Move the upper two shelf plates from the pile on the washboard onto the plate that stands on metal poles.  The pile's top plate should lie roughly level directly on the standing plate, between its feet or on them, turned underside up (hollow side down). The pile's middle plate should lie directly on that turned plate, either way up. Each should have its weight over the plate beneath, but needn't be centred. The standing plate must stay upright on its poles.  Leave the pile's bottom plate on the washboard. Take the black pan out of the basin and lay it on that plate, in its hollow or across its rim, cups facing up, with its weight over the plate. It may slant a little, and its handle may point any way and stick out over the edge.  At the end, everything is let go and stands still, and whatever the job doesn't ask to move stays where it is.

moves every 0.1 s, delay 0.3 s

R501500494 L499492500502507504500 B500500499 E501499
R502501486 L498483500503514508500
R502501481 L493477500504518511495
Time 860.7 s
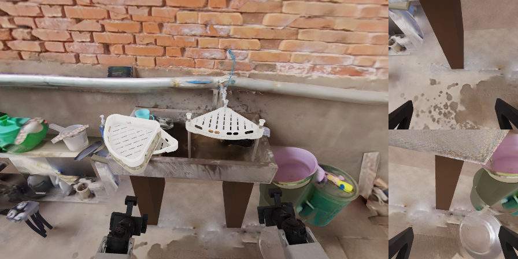C536 R580684368503559581599486506089e579656215 L436690359489563576599517501089e447656209 E500536

R503505478 L485476499504517512500
R504505479 L489479498504517512494
R503503481 L495479498504517511500
R503502481 L495480498504517511500
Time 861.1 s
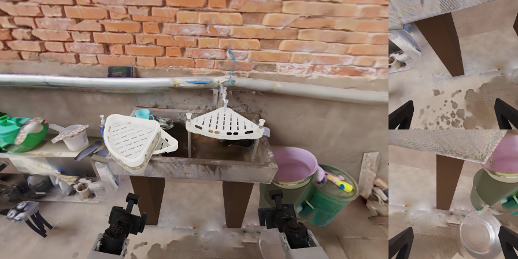C536 R580684364503559581599486507089e580656211 L435682360498558581594528483084e435653207 E500536

R503503480 L495479498504518511500
R503503480 L493479498504518511494
R503503480 L493479498503517511494
R503502481 L493479498503517511494
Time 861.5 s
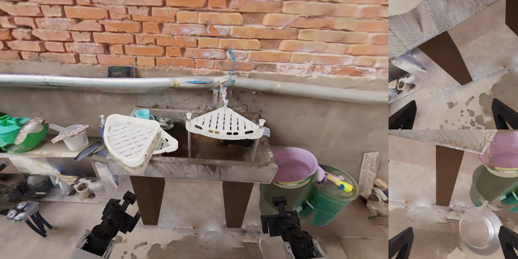C536 R581684356503559580599486506089e580656204 L434672360511553584581544461081e415645207 E500536

R503502481 L496478498504518511500
R503502480 L494478499504518511495
R503502480 L494478499504517511500
R503502480 L494477500504517511495
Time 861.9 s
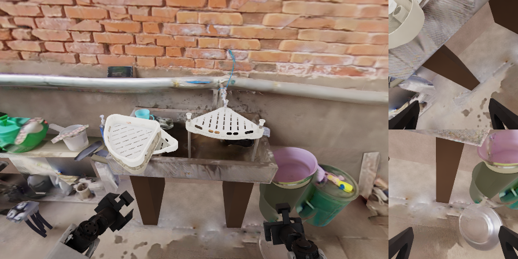C536 R582684351503559580599486506089e581655198 L433666359522552582565555448074e401638207 E500536

R503502481 L496476501505517511500
R503502481 L495477500504517511500
R503502480 L495477500504517510500
R503502480 L495477500504518511494
